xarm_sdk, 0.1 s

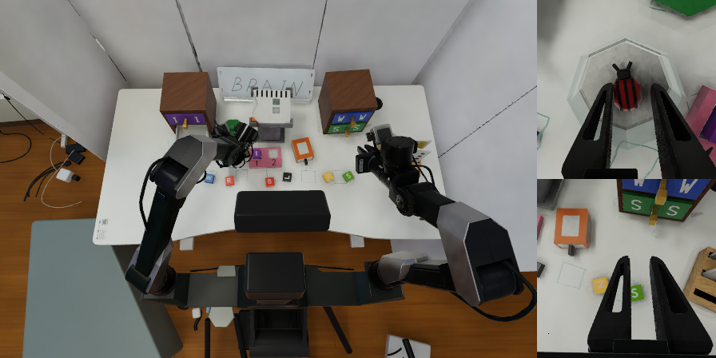R 326 -266 225, 76 16 -64, 20 -98 0, 20. L 400 131 27, 40 15 -90, 37 -93 2, 34. Camera -10 8 983, 32 0 -95, -2 -100 0
right.set_servo_cartesian([325.5, -265.6, 224.7, -179.9, -50.5, 11.7])
right.set_gripper_position(173)
left.set_servo_cartesian([400.0, 131.5, 27.2, 178.9, -25.4, 22.4])
left.set_gripper_position(293)

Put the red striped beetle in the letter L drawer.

right.set_servo_cartesian([325.5, -265.5, 224.8, -179.9, -50.5, 11.7])
right.set_gripper_position(175)
left.set_servo_cartesian([398.1, 133.4, 19.6, 179.3, -24.9, 21.7])
left.set_gripper_position(294)
